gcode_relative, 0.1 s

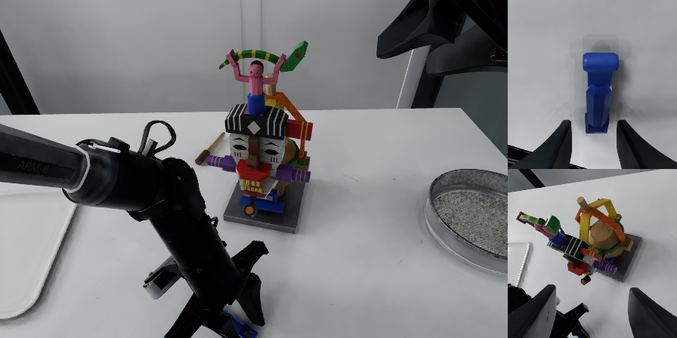R 295 -164 352, 62 42 -66, 18 -90 -40, 50. L 208 -6 21, -30 -41 -86, 80 -60 0, 33. Camera -2 -21 470, 76 1 -65, 0 -100 -1

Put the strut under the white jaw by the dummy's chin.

T2 G91 G1 X0.0 Y0.0 Z0.0 A0.0 B0.0 C0.0 S33.7
